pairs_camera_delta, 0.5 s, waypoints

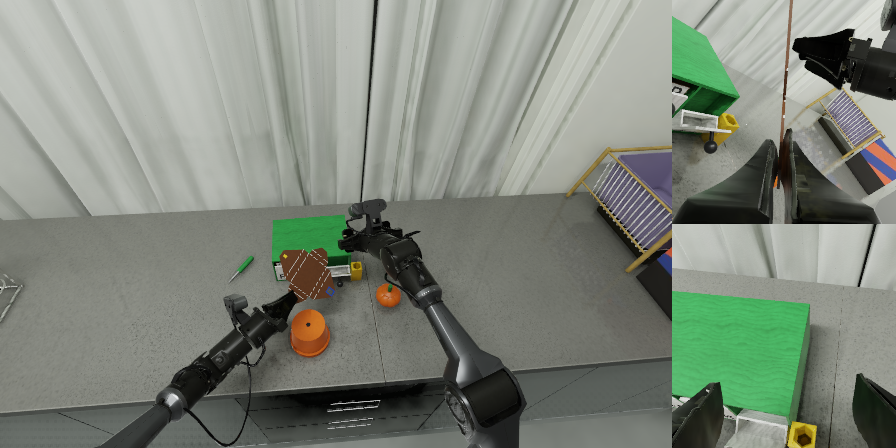R 57 17 831, -32 -21 93, 94 -18 29, 69. L -100 165 750, 66 -56 50, 55 -10 -83, 1. Camera 854, 0 -66 -75

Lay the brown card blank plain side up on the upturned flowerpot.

R: position x=+0 y=+0 z=+0 grip=-1 | L: position x=+6 y=+54 z=+5 rotation rx=-20.2 ry=+11.2 rz=-9.4 grip=-1
